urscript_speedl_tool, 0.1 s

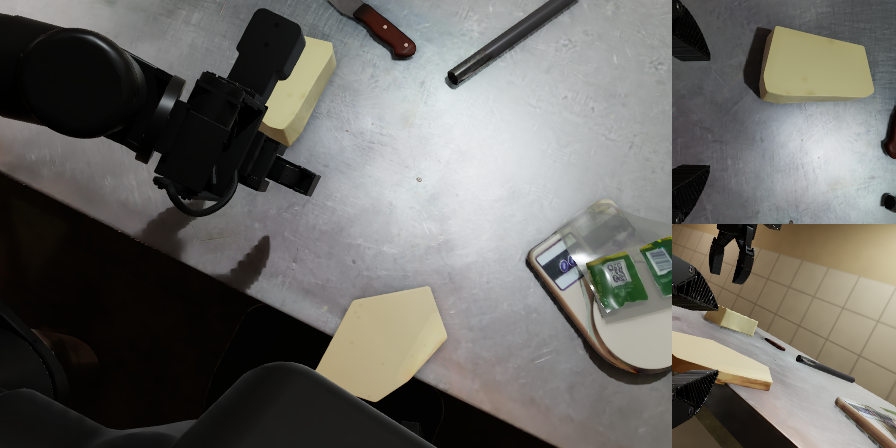R 84 727 -108, 1 3 100, 46 89 -3, 54. L -82 650 224, 13 96 24, 88 0 -47, 90. Camera 778, 0 98 22, 100 0 0

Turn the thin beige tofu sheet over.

speedl(in_tool([-0.060, 0.084, 0.010, 0.18, -0.09, 1.25]), a=5) # right
rq_move(128) # right
speedl(in_tool([0.000, 0.000, 0.000, 0.00, 0.00, 0.00]), a=5) # left
rq_move(40) # left
